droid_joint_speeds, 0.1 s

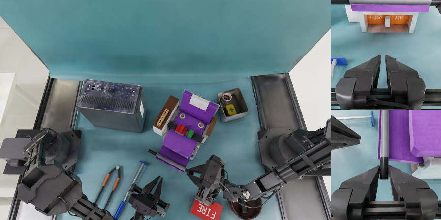R joints 33 4 39 -72 44 113, -95 -77 114, 34 69 -64, 89 -45 -1, 12. L joints -41 43 7 68 85 -139, -111 39 54, 84 -45 -29, -47 -88 0, 6. Camera -189 14 860, 42 1 -91, 1 -100 0

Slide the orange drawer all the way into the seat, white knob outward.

[0.01, -0.01, 0.02, 0.00, 0.01, 0.01, 0.92, 0.09, 0.03, 0.01, 0.07, -0.07, -0.02, 0.72]
